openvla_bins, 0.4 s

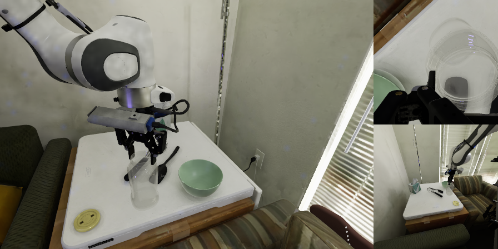R -125 97 520, -4 90 44, -95 -17 26, 66. Camera 484, 4 -90 -44

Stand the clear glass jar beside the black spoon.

128 128 128 128 128 128 74
